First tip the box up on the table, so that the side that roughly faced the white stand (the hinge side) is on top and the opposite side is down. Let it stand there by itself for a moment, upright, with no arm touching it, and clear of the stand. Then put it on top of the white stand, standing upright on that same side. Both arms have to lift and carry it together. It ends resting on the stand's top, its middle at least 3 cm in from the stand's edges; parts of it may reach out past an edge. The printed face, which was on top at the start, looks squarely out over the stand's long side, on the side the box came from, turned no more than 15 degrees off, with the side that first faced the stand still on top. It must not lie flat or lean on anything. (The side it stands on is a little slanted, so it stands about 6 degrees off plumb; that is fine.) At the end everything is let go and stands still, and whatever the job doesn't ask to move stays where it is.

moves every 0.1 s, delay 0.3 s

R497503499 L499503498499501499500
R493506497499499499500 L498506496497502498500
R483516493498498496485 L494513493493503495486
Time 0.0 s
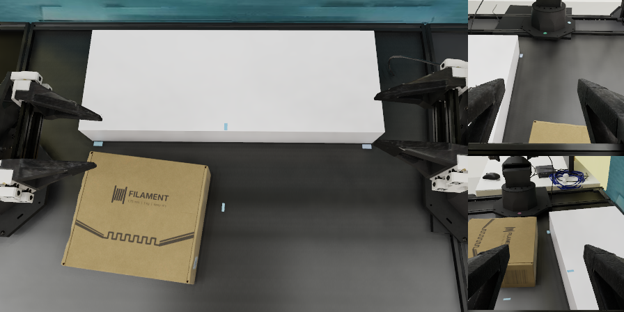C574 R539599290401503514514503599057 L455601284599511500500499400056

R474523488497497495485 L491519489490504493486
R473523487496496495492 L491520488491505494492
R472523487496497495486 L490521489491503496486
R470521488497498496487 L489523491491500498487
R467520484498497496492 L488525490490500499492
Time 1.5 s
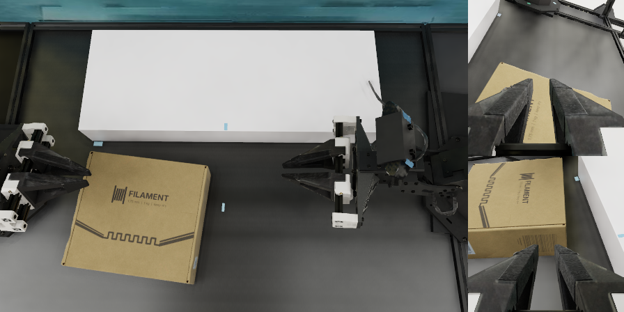C574 R513626279404527508511509599012 L444622276599512499503469405012

R478508485501499497496 L487517495501499514496
R475511486501499496500 L485518497503498518500
R474513484501500495500 L482520494504500521500
R475513483501500496500 L481520493504501521500
R477511483501500496500 L481519494505502521500
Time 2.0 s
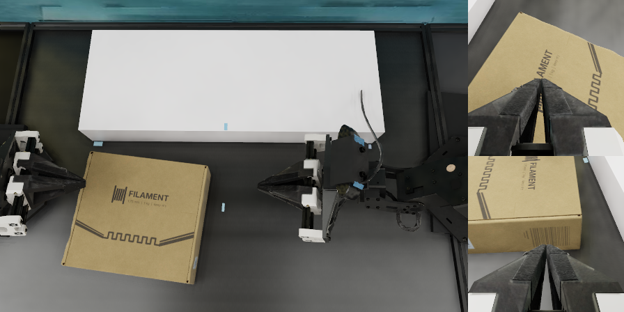C574 R504635275407535509512508599000 L439632277594533505515473405000

R479509484502500497500 L482516494506503520500
R485502488 L488510494503502514500
R487500489501499499500 L489507495502502512500
R487498490 L490507496503503511500
R487498489501499500500 L490507497503503511500
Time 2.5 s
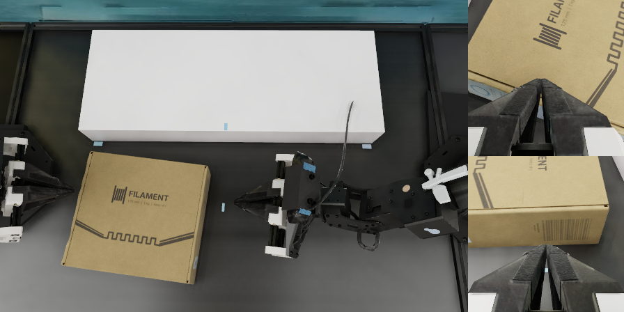C574 R496644271411543511514504599000 L431641275580559508519486403000

R490496490501499500500 L493504496502502508500
R491494491 L495503496502502506500
R491495491500499501500 L495503496502502506500
R491494492500499501500 L494503497503502507500
R491494490501499501500 L494503498503502507500
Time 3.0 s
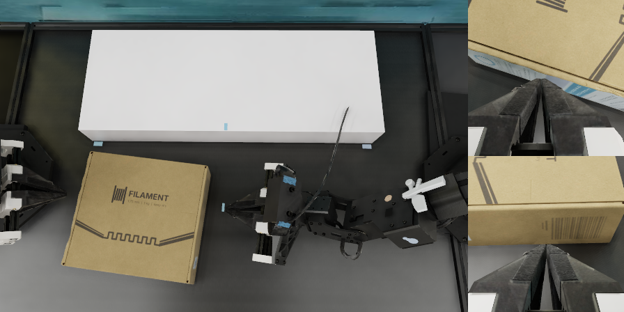C574 R492649268413548513515501599000 L426645274569572508518494402000

R492493491 L495503498502502506500
R493491492 L498501497501501503500
R495488494 L501499497
R495486495500499503500 L502498497
R495487495 L502498497
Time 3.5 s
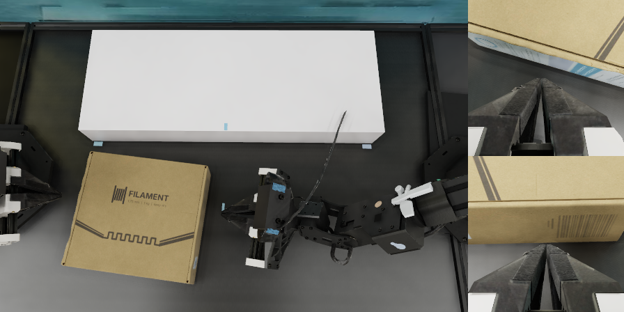C574 R491651267414550514515499599000 L423647274562578509516500401000

R495486494500499503500 L502498496
R497489495 L502498497
R498490497 L502498498
R498492499 L502498499
R499495500
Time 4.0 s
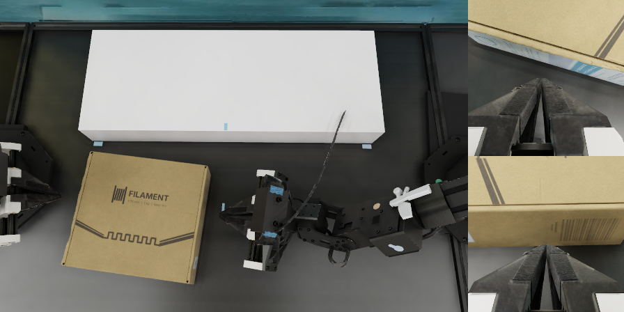C574 R490651266414549514515499599000 L422647274561579510516500401000

R500498500
hold
hold
hold
hold
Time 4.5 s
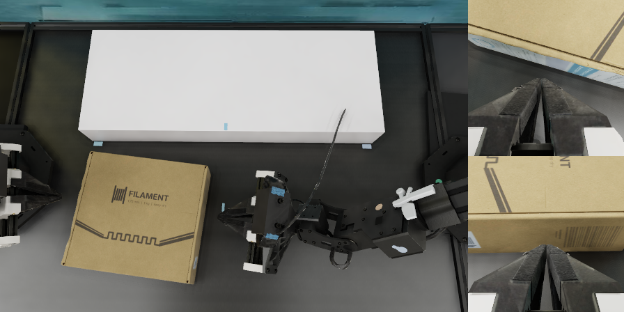C574 R489648266413548513515500599000 L423647273561579510516500401000

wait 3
R499504500 L500505499
R499509501 L500509500
R497522500 L501520499
R496533500 L500530501
R497529500 L499525502
R494525501 L501522502
R491523501 L504520501
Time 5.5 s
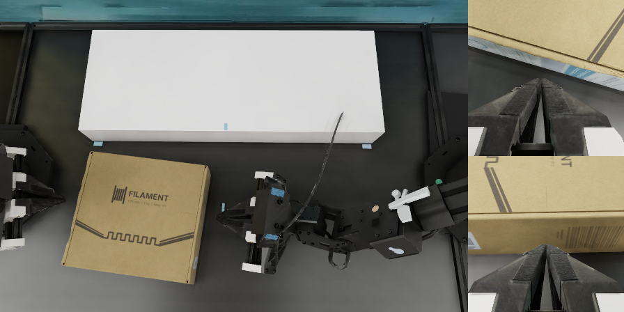C574 R488651265413547513515500599000 L424650272561578509516499401000

R491523502 L504520503
R494518504 L502515505
R493512505 L503509505
R492508505 L505504504
R491506506 L506502504
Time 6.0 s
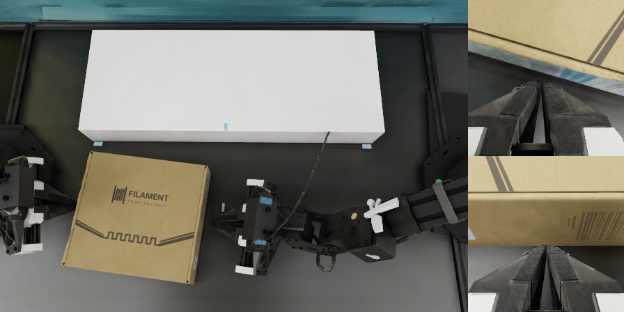C574 R486659264413547512514500599000 L426658271561578509515499401000

R493506506 L505501503
R495505507 L504499500500500499500
R496503507500501500500 L504498499
R496502509 L504496498499501498500
R496502509 L504496499
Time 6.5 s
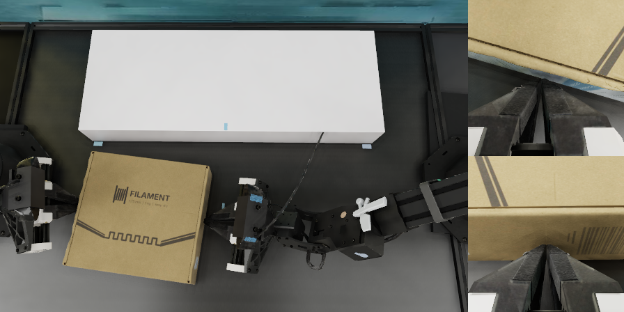C574 R482660265413547512514500599000 L428660272561579509515500401000

R497502509 L504496499
R496502509 L503497499
R496502508 L503497499
R496502509 L503497499
R496502509 L503497499
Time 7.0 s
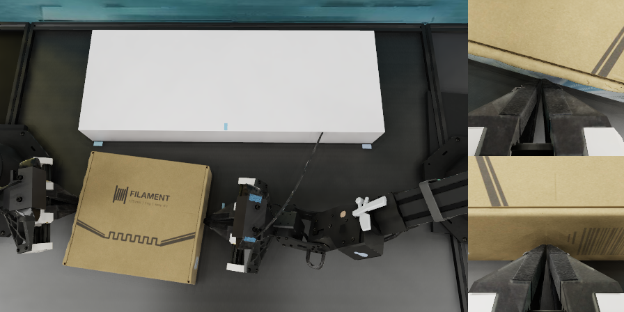C574 R482660265413547512513500599000 L428660272561579509514501401000

R496502509 L503496499
R497502508 L503496499
R497502509 L503497499
R496502509 L503497499
R496502509 L503497499
R496502509 L503497499
R496502509 L503496499
R496500510 L504496499
R495499510500503501500 L504496498
R494494512500503501500 L505495498499501497500
R494491514500503502500 L506494497499501497500
R493489515499504502500 L506494497499501496500
R492487516499504503500 L506494497499501496500
R492487515500504503500 L506493497499502496500
R492486516500504504500 L506492497499502497500
R495478516501503504500 L511486496501502496500
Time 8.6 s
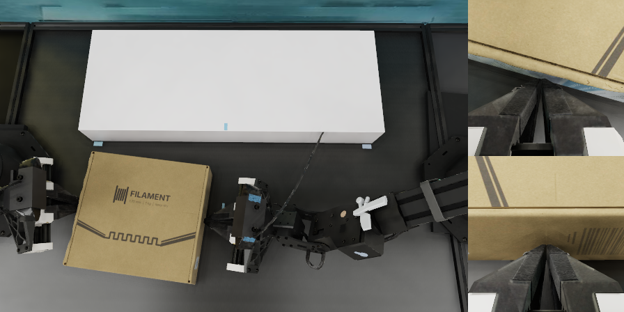C574 R483660265413548512513500599000 L428660272561579509515500401000

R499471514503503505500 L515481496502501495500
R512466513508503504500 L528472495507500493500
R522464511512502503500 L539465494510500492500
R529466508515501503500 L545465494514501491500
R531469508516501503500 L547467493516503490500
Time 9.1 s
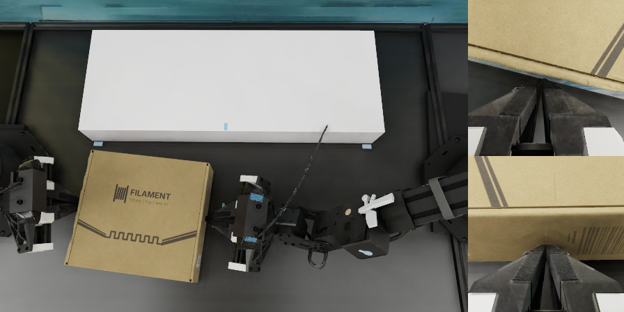C574 R483658266413548513514498599000 L429659272561579511513504401000

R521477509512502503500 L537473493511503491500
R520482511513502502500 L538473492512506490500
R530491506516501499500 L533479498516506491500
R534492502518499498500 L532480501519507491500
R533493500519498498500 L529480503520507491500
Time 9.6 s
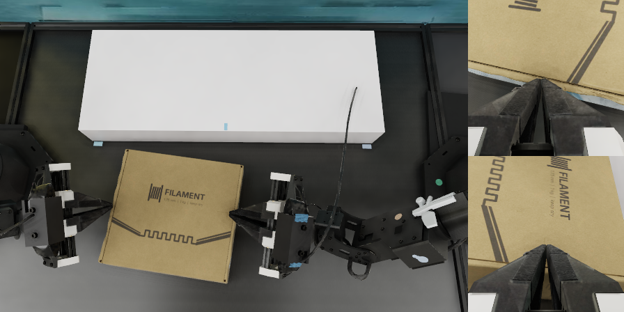C574 R495644267412541523513475596000 L446648270568569525511525404000

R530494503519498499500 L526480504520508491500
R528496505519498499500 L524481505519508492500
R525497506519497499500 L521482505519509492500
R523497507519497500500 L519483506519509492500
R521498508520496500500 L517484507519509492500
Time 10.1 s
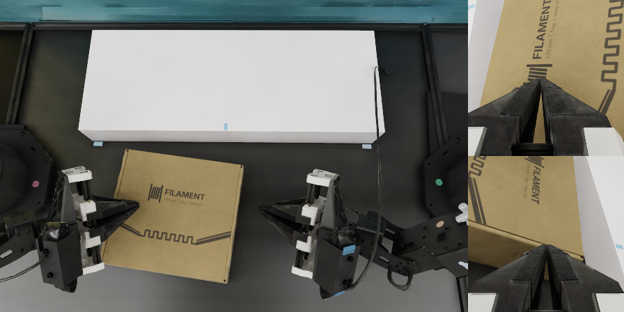C574 R507637268411533531511449585000 L459641270579552534503552414000

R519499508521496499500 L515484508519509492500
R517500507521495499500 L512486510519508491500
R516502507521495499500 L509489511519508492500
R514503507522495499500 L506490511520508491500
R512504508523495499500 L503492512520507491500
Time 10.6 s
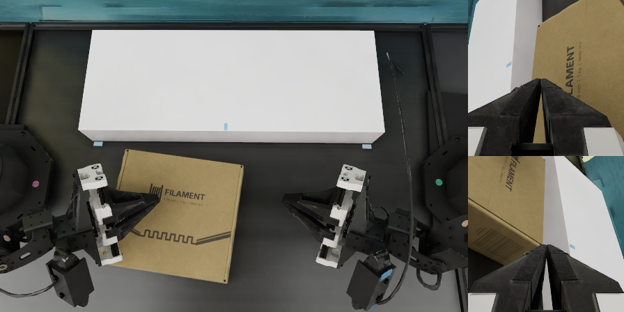C574 R515633271409521535508426566000 L468636271588533534498575434000

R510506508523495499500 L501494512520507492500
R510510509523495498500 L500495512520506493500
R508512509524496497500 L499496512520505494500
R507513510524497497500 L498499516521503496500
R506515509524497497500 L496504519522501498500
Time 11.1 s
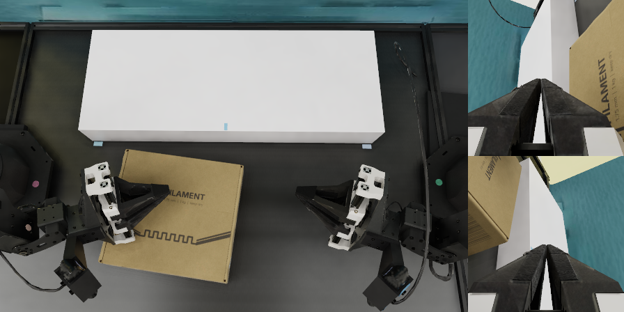C574 R519630273406508532506408540000 L472633274595512528500592462000

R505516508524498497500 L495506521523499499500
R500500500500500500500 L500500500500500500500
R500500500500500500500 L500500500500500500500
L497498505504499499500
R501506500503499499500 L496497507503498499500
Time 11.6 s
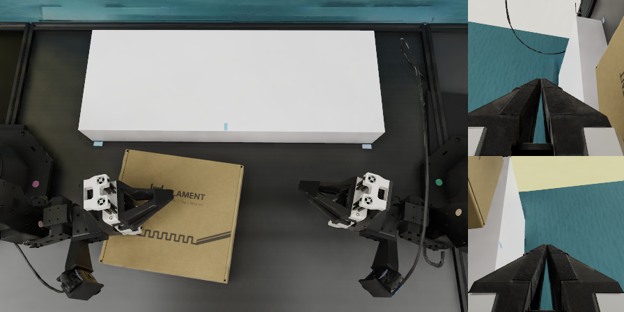C574 R521631275404498529505401509000 L474631271598500520504598482000

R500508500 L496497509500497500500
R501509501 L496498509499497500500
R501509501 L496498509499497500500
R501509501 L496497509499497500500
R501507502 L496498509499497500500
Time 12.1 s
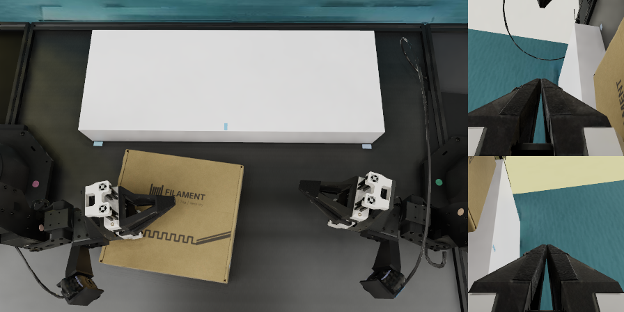C574 R520629275404496529507401509000 L474631269598499518504599485000

R501504502 L496497508
R501503502 L497497505
R502502502 L497498504
R501502501 L498497501
L499497500
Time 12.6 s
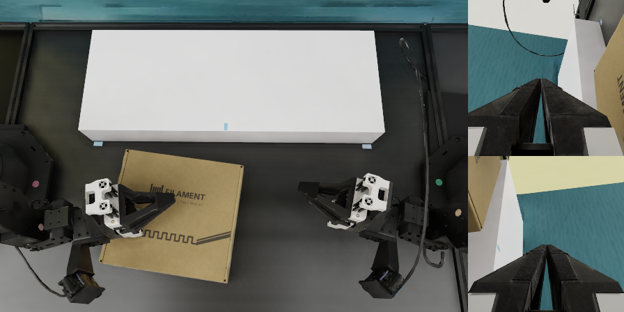C574 R520631274404497528506401509000 L474631270598500520504599485000

L500497498
L501497498
L500499498
L500499498
L501499498
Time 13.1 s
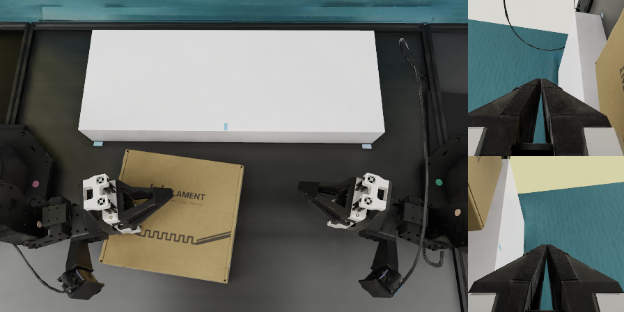C574 R520631275404497529506401509000 L473631272598500522503599485000

hold
L500499498
R499501500498501499500 L500496498
R498501499495500499500 L500492499
R496504498489500499500 L500486500
R493504496484500499500 L499480500499500501500
R490504495480501499500 L496480501496498501500
R488503494478501499500 L493482501493497502500
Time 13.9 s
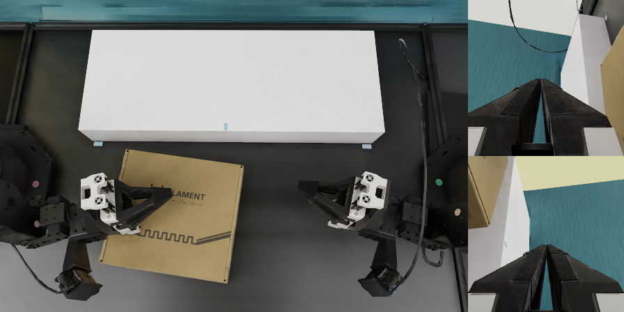C574 R520633275404500529503401513000 L473629272598499521505599484000

R487503494478501500500 L489490501489497503500
R487502494478501500500 L487496501486496503500
R487502494478502500500 L483505503483495503500
R488502494478502500500 L481509503481494504500
R487501494480502500500 L481512502480494504500
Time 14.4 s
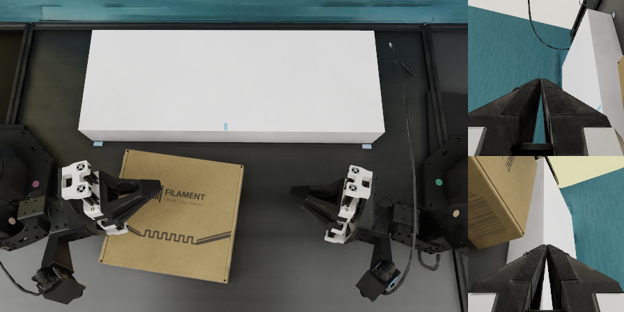C574 R518638274405513529500409541000 L470621273597503525504596474000

R488500494481503500500 L481512503480494504500
R488499494482503500500 L481514502480495504500
R488499494482503500500 L480515501480495504500
R489498494483502500500 L481518501480496505500
R489498495484502501500 L481519501480496505500
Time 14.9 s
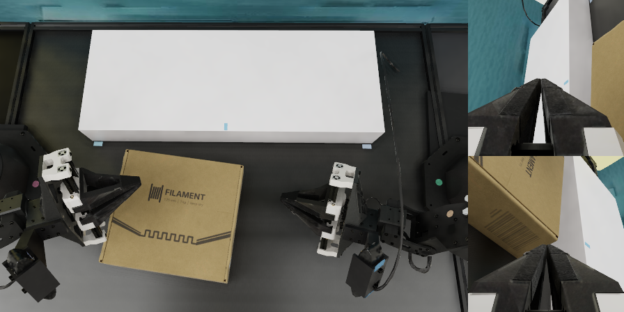C574 R515642272407524527500424565000 L463623275594513532505586449000

R489497495484503501500 L482519500480496505500
R489497494484503501500 L482520499481496505500
R489499494484503500500 L482521498481496505500
R489498493485503501500 L482521498481496505500
R488498494485503500500 L482521498481497505500
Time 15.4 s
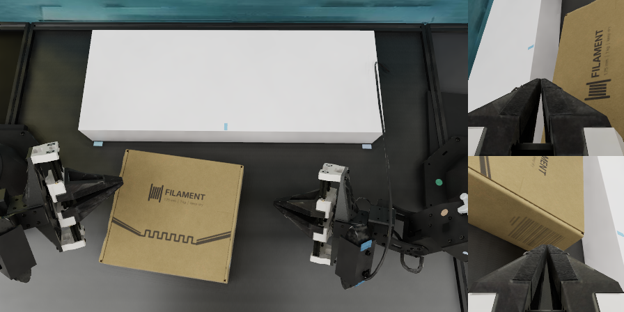C574 R512645271409533525502443582000 L455629277590528532507565424000

R489499493484503500500 L482521497481498506500
R489500493484503500500 L482521497481497506500
R489499494485503500500 L483519497482497506500
R490498495490502500500 L488514497489499504500
R490497495491501500500 L490512497491500504500
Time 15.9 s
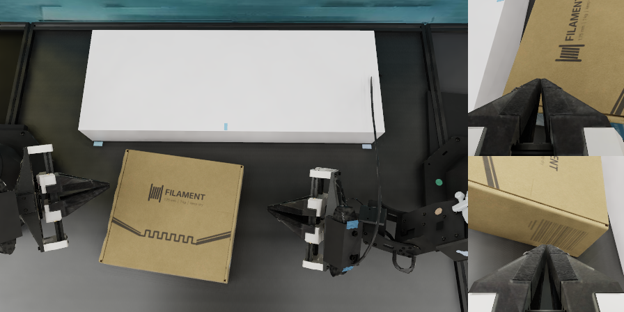C574 R510647269411541521507466594000 L446637277586544526511534407000

R490498494490501500500 L491512497492500504500
R490498494491502500500 L491511497492500504500
R491498494492501500500 L492510496493500504500
R492495495495500501500 L495508497496501503500
R492496496494501501500 L495507497497501503500
